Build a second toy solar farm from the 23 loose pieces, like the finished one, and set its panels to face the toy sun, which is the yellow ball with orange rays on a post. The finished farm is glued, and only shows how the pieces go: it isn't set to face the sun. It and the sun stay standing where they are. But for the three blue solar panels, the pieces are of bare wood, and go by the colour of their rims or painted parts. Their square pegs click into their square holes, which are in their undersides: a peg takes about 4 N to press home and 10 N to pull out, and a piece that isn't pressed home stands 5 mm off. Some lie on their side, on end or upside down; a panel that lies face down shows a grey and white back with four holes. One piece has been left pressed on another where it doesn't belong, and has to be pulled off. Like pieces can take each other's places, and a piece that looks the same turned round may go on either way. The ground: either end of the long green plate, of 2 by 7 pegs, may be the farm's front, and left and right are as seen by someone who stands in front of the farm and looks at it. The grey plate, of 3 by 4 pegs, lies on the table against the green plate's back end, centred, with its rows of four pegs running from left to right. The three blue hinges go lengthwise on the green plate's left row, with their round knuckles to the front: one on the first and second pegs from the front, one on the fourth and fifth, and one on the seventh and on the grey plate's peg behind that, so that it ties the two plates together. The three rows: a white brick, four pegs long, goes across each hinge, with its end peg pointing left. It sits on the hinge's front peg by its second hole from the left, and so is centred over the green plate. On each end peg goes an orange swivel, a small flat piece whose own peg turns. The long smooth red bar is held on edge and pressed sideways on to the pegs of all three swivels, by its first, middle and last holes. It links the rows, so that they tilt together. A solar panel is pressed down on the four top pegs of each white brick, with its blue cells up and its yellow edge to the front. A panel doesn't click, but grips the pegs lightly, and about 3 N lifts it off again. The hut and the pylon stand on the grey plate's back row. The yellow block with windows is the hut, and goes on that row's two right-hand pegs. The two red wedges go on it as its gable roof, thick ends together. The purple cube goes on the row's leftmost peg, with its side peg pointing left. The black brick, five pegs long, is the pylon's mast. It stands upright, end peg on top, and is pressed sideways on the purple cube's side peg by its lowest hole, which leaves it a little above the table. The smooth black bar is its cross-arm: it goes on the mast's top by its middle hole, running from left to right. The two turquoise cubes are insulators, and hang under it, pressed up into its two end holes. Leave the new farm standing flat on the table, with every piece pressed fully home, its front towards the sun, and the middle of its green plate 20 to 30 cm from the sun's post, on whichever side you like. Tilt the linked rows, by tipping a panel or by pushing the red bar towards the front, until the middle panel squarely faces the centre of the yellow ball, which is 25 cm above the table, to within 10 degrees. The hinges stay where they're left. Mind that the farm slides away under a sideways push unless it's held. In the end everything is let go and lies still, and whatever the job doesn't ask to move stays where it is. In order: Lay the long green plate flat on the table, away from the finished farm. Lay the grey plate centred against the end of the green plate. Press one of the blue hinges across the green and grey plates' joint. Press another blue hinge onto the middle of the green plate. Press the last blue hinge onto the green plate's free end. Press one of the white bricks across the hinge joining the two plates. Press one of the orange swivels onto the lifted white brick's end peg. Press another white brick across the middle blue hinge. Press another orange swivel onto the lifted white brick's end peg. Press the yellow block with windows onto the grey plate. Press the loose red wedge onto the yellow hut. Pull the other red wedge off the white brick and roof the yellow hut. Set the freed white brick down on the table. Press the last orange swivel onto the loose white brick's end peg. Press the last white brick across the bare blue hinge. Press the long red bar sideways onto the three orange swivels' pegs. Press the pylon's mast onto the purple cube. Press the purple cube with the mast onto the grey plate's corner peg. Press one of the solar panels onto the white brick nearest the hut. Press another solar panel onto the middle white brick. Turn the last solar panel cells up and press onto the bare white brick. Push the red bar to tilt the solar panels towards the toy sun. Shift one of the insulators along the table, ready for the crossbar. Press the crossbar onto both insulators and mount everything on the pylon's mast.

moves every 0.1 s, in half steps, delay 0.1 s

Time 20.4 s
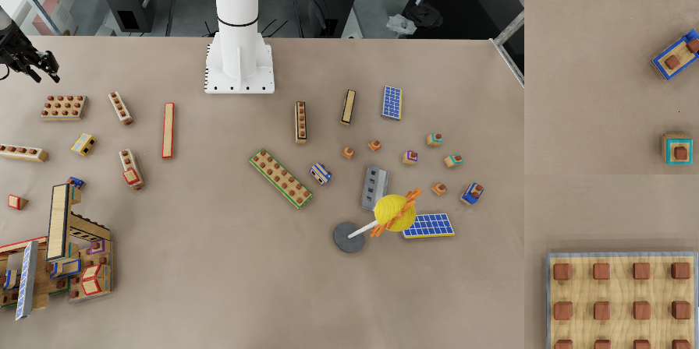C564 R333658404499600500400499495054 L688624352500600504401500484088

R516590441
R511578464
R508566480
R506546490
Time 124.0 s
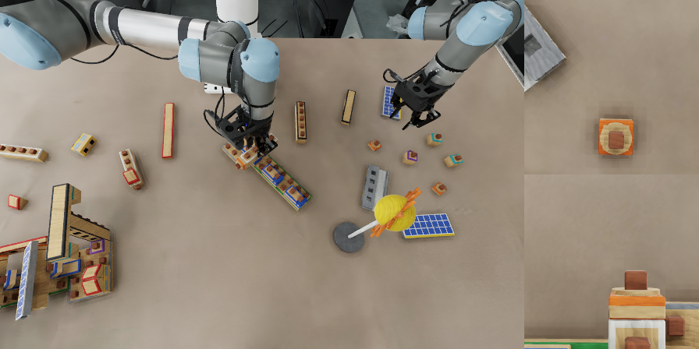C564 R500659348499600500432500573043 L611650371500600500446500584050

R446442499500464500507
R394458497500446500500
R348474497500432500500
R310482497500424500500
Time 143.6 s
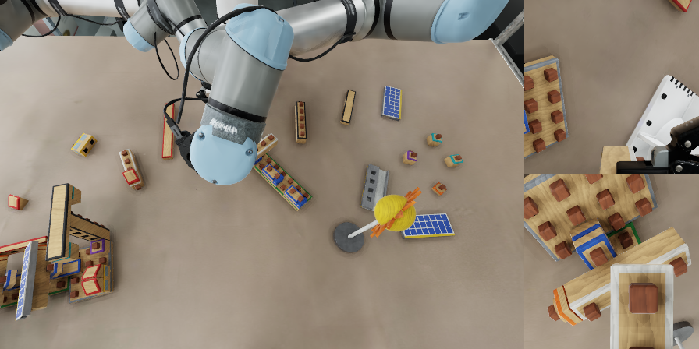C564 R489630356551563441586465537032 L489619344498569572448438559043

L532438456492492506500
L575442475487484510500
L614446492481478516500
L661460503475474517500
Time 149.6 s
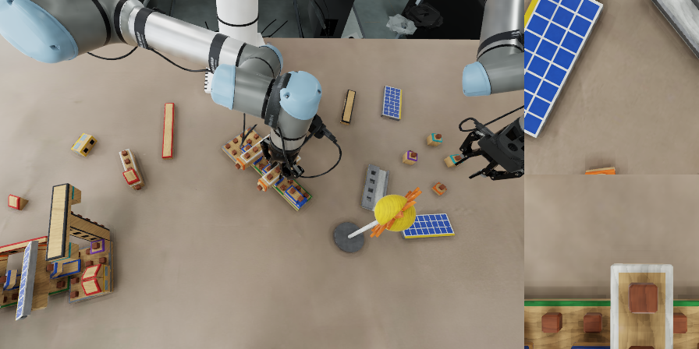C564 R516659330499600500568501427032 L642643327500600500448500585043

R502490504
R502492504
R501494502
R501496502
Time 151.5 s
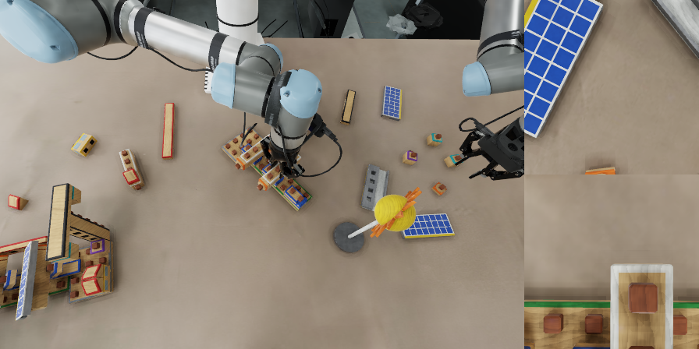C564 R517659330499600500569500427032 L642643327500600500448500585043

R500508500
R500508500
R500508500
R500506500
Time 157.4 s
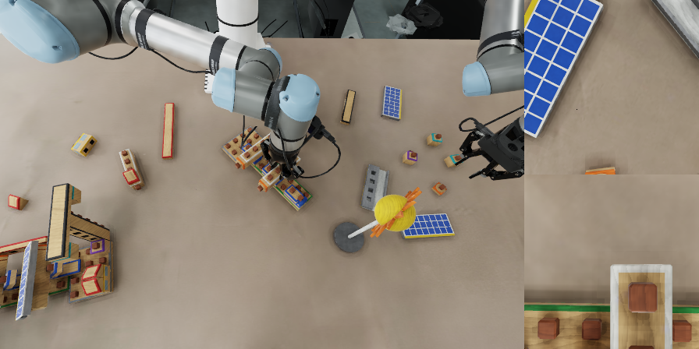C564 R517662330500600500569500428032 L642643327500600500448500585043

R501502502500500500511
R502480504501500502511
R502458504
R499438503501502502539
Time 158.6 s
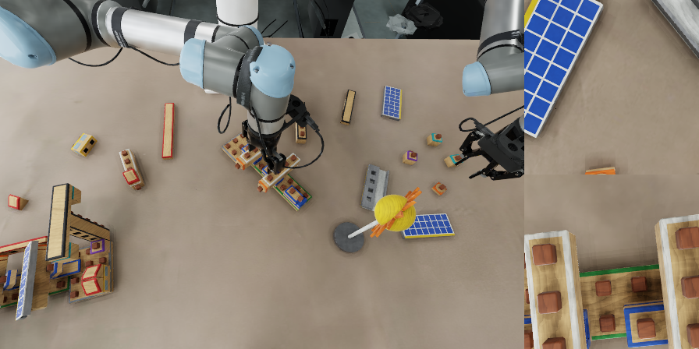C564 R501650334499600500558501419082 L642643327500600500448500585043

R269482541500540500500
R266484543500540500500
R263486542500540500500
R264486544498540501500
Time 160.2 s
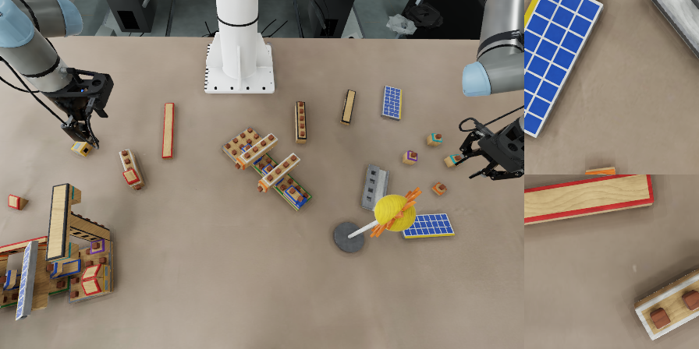C564 R389649354499600500496500400082 L642643327500600500448500585043

R303504538500538500500
R332506534499534498500
R356508529499532498500
R390512521499528498500
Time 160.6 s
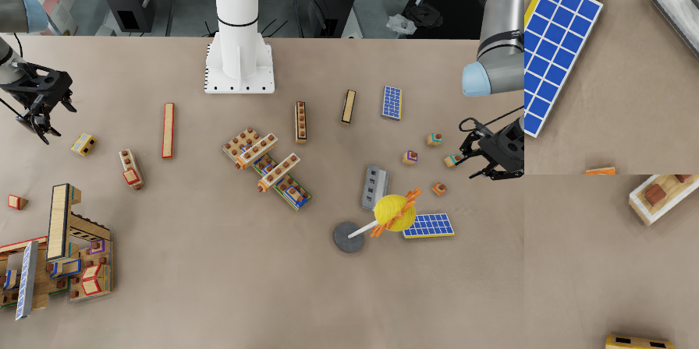C564 R365650358499600500481500402082 L642643327500600500448500585043

R418512515500526500500
R449510509500518500500
R469506506500512500500
R484502503500506500500
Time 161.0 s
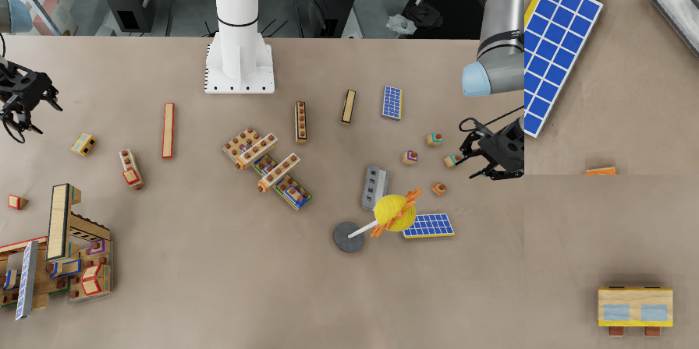C564 R354651361499600500471500404082 L642643327500600500448500585043

R492500502
hold
hold
hold
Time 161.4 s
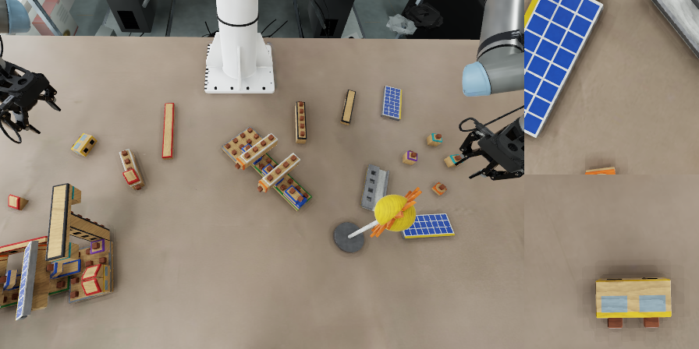C564 R353652361499600500469500405082 L642643327500600500448500585043

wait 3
R513518494
R523534489
R547566482500498500500
R568592474500496500500
R571606477
R571614482502494499500
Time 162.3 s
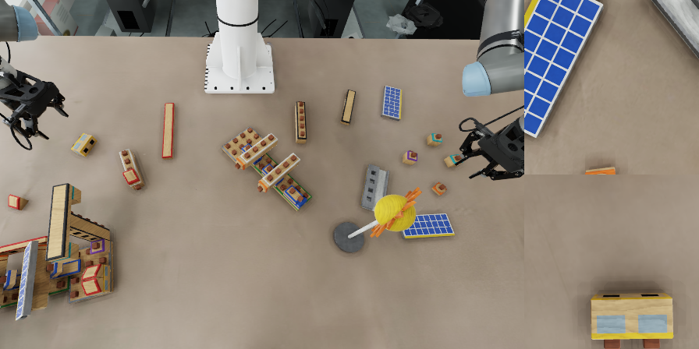C564 R357658359499600500469500405082 L642643327500600500448500585043

R554610488
R537602494
R522584496
R513568498
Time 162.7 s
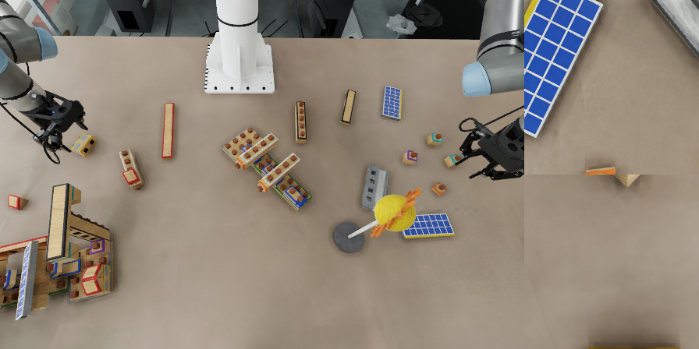C564 R363671357499600501471501404082 L642643327500600500448500585043

R507546501
R504530500
R504518500
R504510500
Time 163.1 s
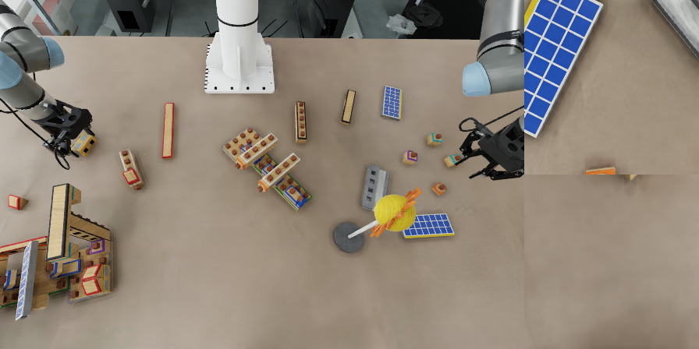C564 R364677357500600501471501404082 L642643327500600500448500585043

R504506500
R503502501
hold
hold
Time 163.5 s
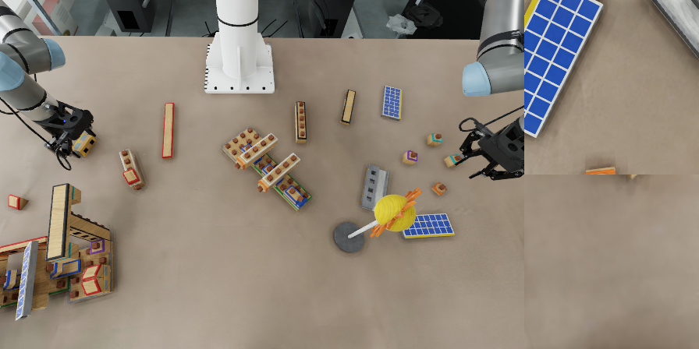C564 R365678357500600501471501404082 L642643327500600500448500585043

R500500500500500500460
R500498500500500500460
R500498500500500500460
hold
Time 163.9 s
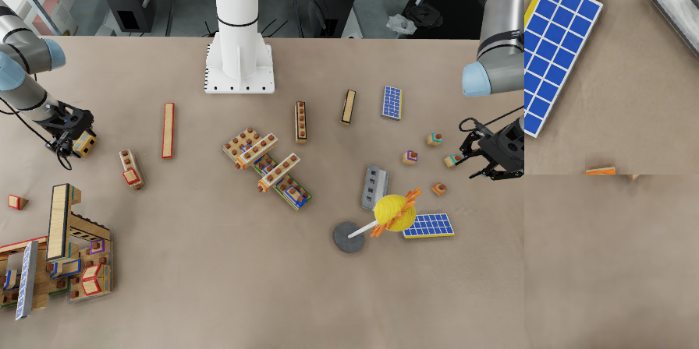C564 R365678357500600501471501404078 L642643327500600500448500585043

R500498500500502500460
R497494499500502500460
R497494499500502500460
R497494499500500500460
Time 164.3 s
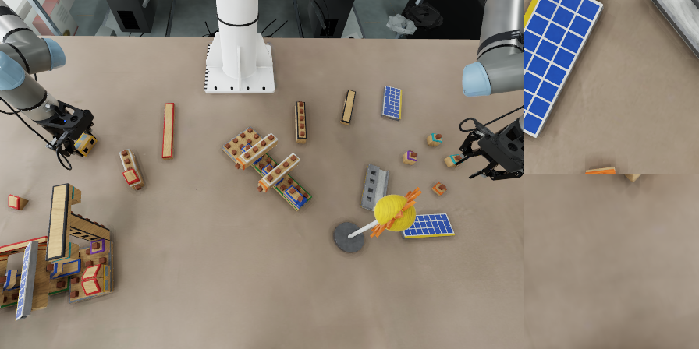C564 R365678357500600501471501404065 L642643327500600500448500585043

R497496499
hold
hold
hold
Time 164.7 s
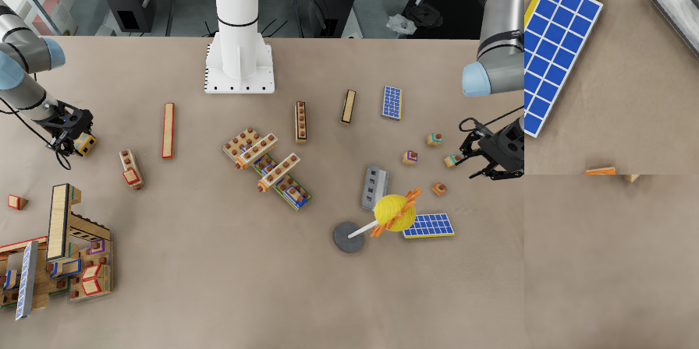C564 R365677357500600501471501404065 L642643327500600500448500585043

hold
R498498501 L477496507498502501500
R498496501 L455490513494502501500
R498496501 L407480529487508500500
L367470541479512501500
L326462554470518501500
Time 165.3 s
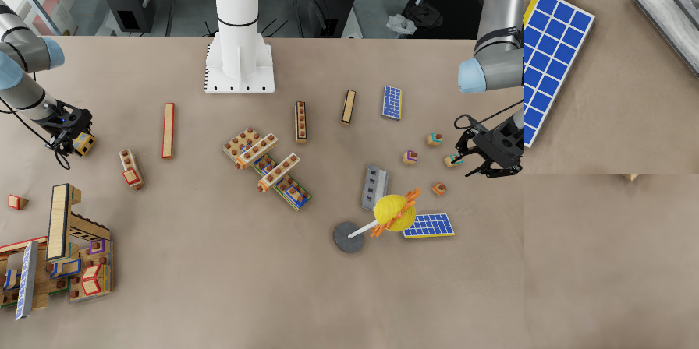C564 R364677357500600501471501404065 L637641328500600498449502586043

L299454562463522502500
R500478500 L280450567457526503500
R502456499 L271446572455530504500
R511442499504508503490 L264444572451530504500
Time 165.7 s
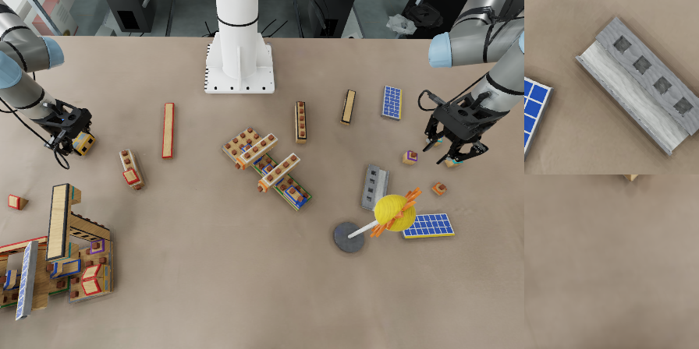C564 R364676357500600501471501404065 L614637334499599484457514589043

R520434499509516505490 L262442573449532504500
R564432499519532511490 L262440573449532504500
R605430497527548516490 L261440574447532505500
R657428494534560521490 L262438576447532505500
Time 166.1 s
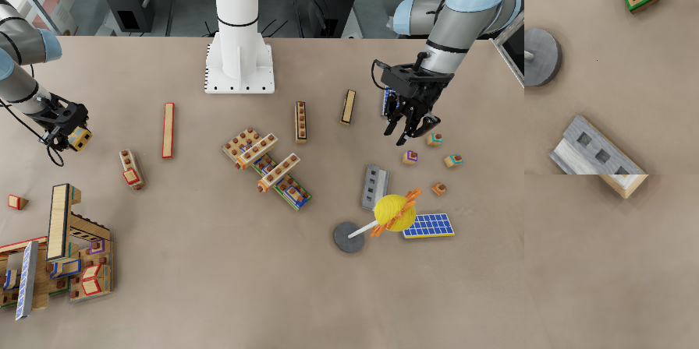C564 R367669357498600505465504406065 L586631343495593464469532589043

R692428493537570527490 L262438576447532505500
R718428492538574528490 L262438576449532504500
R733428491537574531490 L265438574451530504500
R740428492536574534490 L281444571457528503500
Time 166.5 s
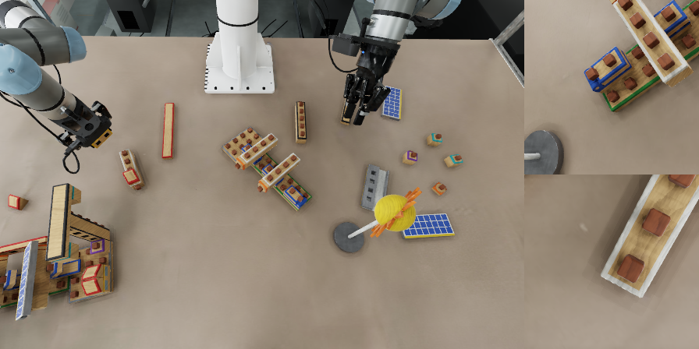C564 R388661356491597521441512420065 L558624351487583446480551584043

R743430493534572535490 L295446567461524503500
R747432493533572537490 L324454558469520504500
R748434495533570537490 L347460551475516503500
R750434494531568538490 L382470541481512502500
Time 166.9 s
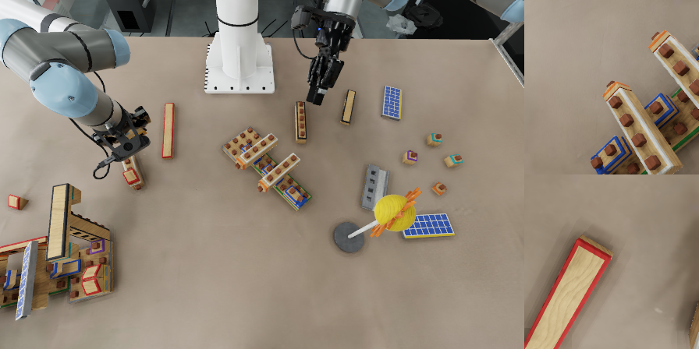C564 R416653355487591538418512444065 L533618359480573435488564576043

R750434494530566539490 L411480531487508500500
R752436493527564538490 L443488520493504499500
R752436493527562538490 L467494514
R749436492525560539490 L482498509
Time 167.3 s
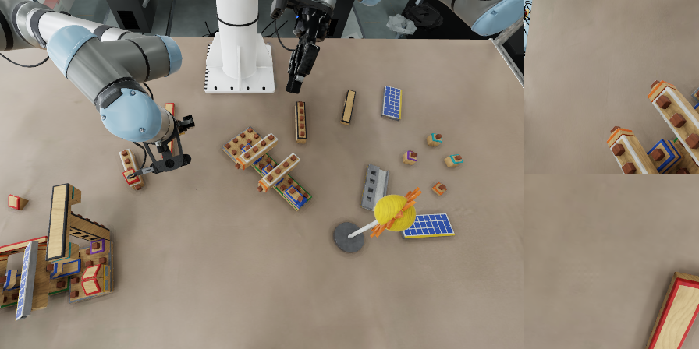C564 R445646353486583553405503470065 L521614363477569431490569572043

R747436493523558540490 L491500504
R732440494522552536490 L496502502
R717444496518548533490
R687450497516538528490
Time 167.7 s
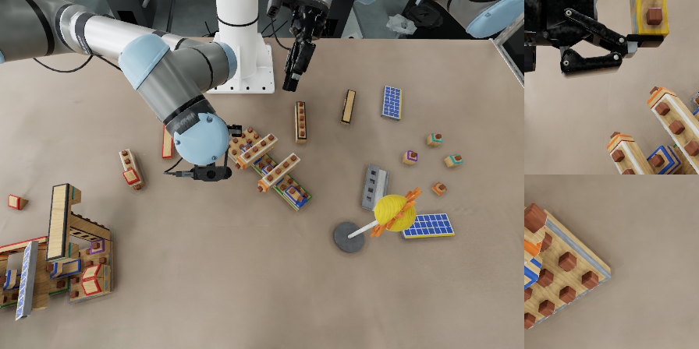C564 R474638352488576564401490493065 L519614363477568431490569572043

R663456498513532523490
R625466498510524517490
R598474500508516512490
R564482500504510509490
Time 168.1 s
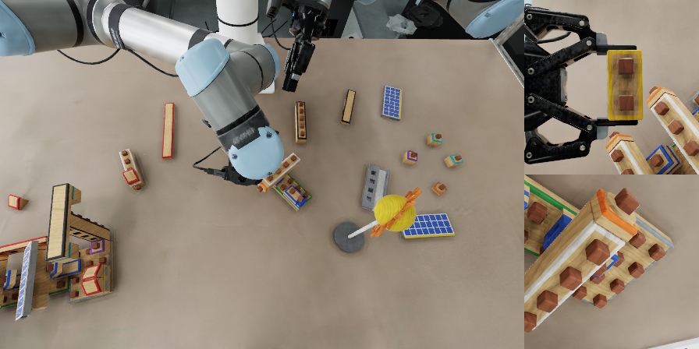C564 R494633351490571570402480506065 L519614363477568431490569572043

R541490503503506505490
R523494502
R512498503
R508498503
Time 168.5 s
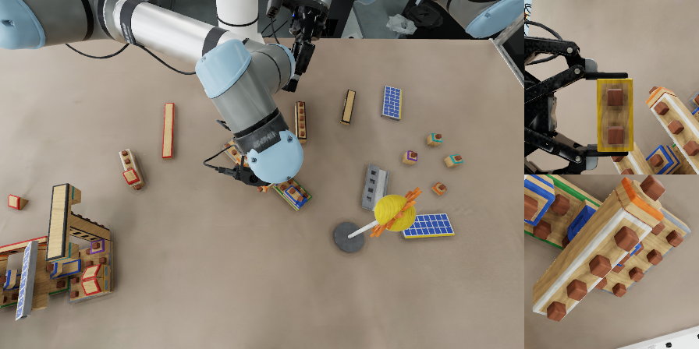C564 R500632351490569571403477510065 L519614363477568431490569572043

R506500504
R504500505
R504500503
hold
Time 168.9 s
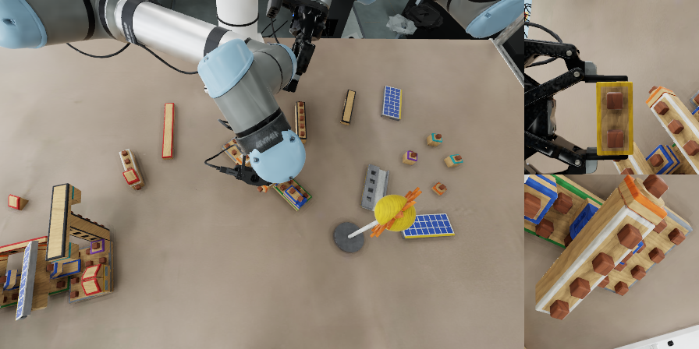C564 R500632351490569572403476510065 L519614363477568431490569572043

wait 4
L482508491
L465518481
L434532463
L407542449
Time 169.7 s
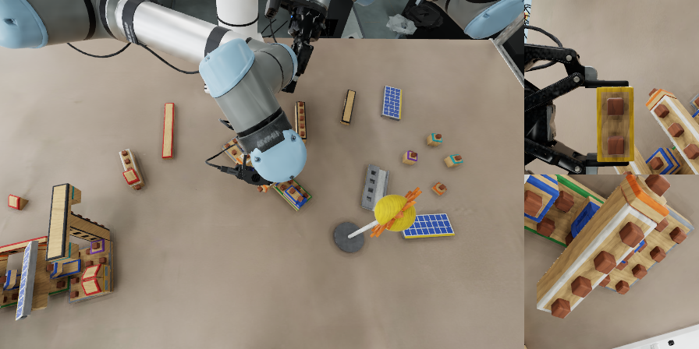C564 R501632351490569572403476510065 L518615363477569431490569572043

L405548439499500503500
L408552433
L429550434
L448550438
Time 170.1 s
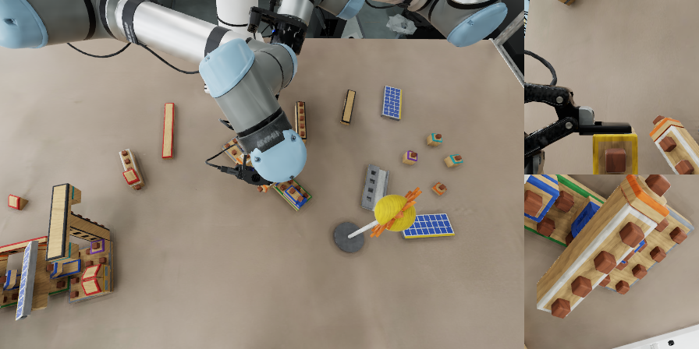C564 R501632351490569572403477510065 L507621356476568431490569572043

L466544447
L478538455
L487528468
L492518479
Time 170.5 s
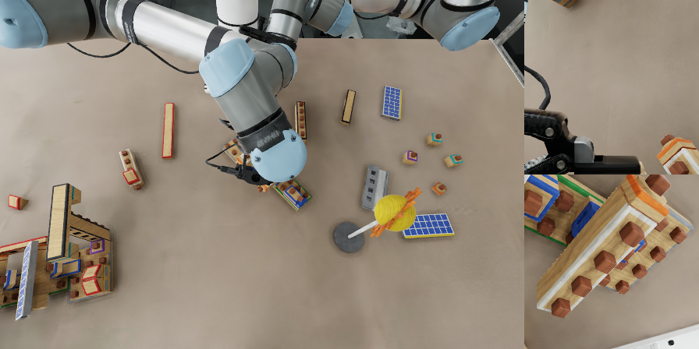C564 R501632351490569572403477510065 L502626350476568431490569572043

L497510488
L497504495
hold
hold
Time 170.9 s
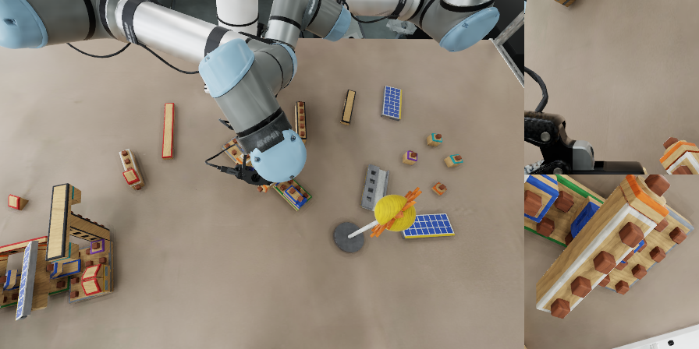C564 R501632351490569572403477510065 L501628348476568431490569571043

L500500500499500498460
L500500500499500498460
L500500500499500498460
hold
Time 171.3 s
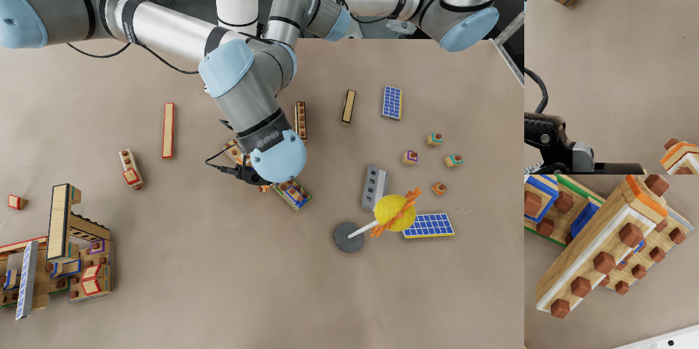C564 R501632351490569572403477510065 L501628348476568431490569571037

L500500500500500500469
L501500502500500500469
L501500502500500500469
R501500502500500500514
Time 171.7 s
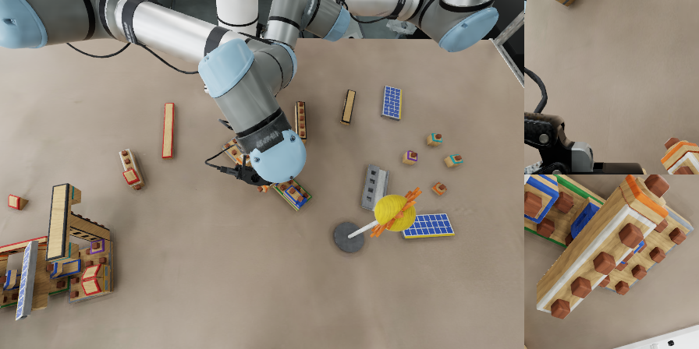C564 R501632351490569572403477510065 L501628348476568430490569571032

R501500502500500500511
R501500502500500500511
R501500502500500500511
R501484484500500500511
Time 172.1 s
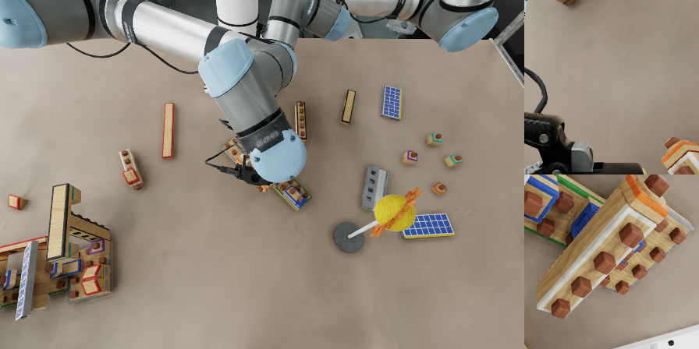C564 R501631351491569572403477510071 L501628348477568430490570571032

R504468467
R504468467
R506470471
R505458460500500500475
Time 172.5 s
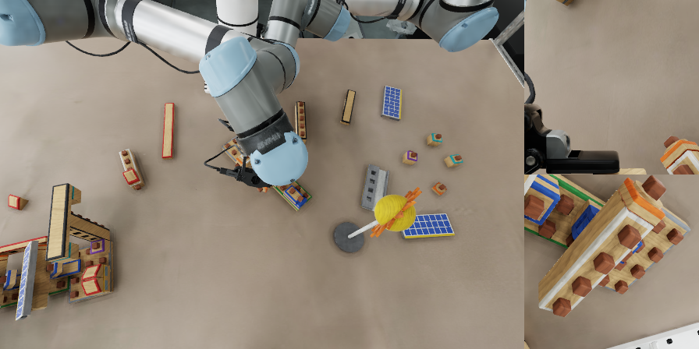C564 R501629349490569572403476510075 L501628348477568430490569571032

R507446446497500499475
R479440437493500499475
R452440436486500498490
R395458442479502497483
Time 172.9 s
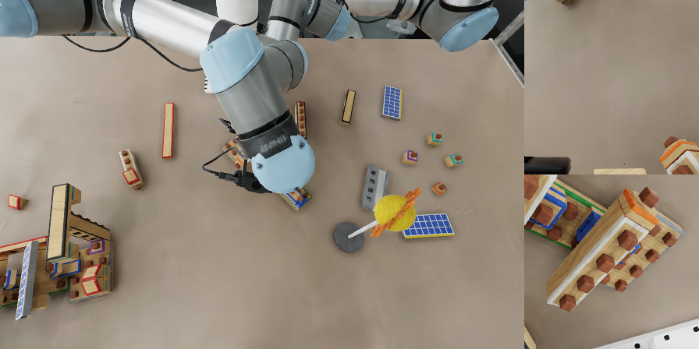C564 R501624343490570571403476510060 L501628348477568431490569571032

R347474449471502496500
R305496458470502497500 L497480488
R278510466468502498500 L494460478
R264522475468502498500 L488456475521492503490
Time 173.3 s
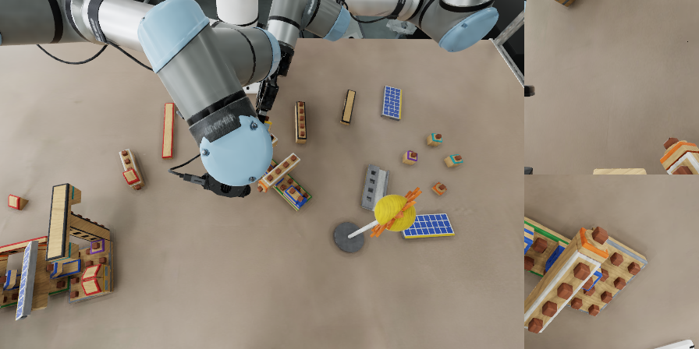C564 R485620336492577564403479513050 L501627348476568431490569571032

R258530480468504498500 L485456474540482505490
R255538484468504498500 L480490496568464508490
R254542486470504497500 L477520517590446508490
R255546488470502497500 L477566553605426506490
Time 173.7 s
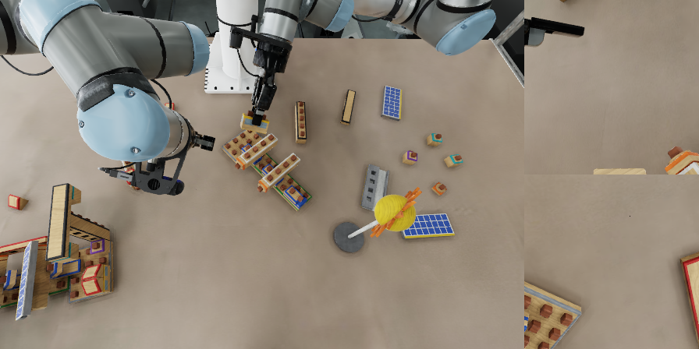C564 R457623333493585553403482516050 L499623345479577440484558580032

R254548491470502497500 L477602582614412501490
R256552490470502497500 L480634607605408497490
R257554492470502497500 L481652622595408490490
R259556491470502497500 L484656620570426489490
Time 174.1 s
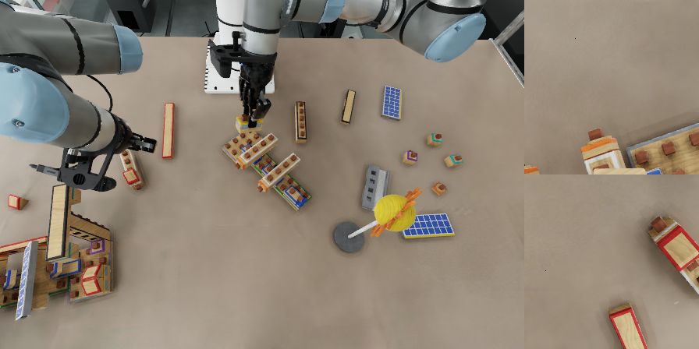C564 R428629331495591542403485519050 L495635354491596474456519588032

R259558491470504497500 L486654615550444489490
R259562491471504496500 L491640597531466492490
R260564490471504496500 L493628583518480496490
R262568489471502496500 L496604557510490498490
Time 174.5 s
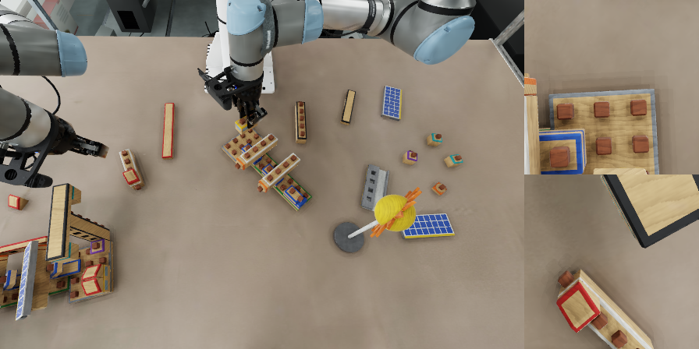C564 R399636329496595531403489522050 L493652367499600497435501576032

R264570488470502497500 L501584535505496497490
R268574487470502497500 L502558519
R271578485470502497500 L504536509
R287582482472502498500 L504522505
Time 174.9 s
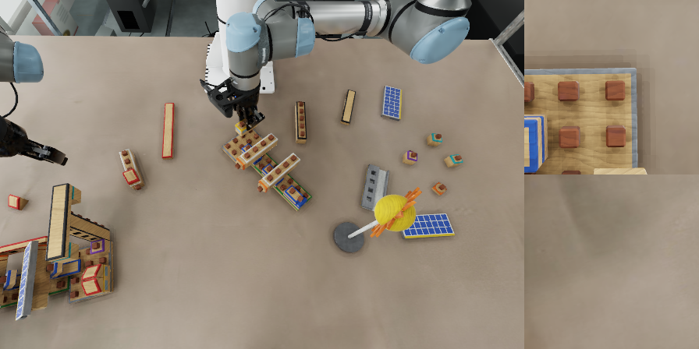C564 R371645327498598519403493524050 L493663373499600500433499574032

R303582481472502498500 L505512502
R337578478477502498500 L504508500
R364574476479502497500 L504506500
R403564478483502497500 L504504500
